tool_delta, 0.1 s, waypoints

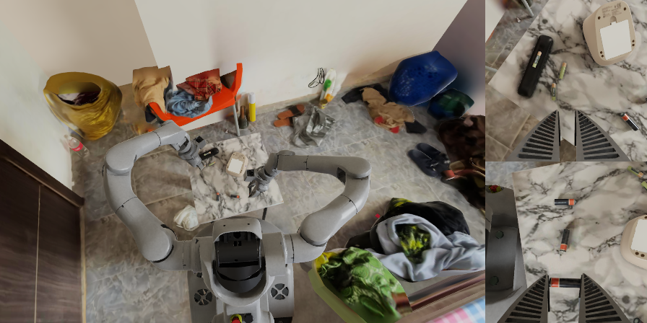R 32 1343 564, -34 94 -2, -4 0 100, 47. L -238 1291 686, 11 99 12, 75 0 -66, 24. Camera 1408, -1 87 48, 100 1 0

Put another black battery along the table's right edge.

R456524482498501505456 L501500499500501499502
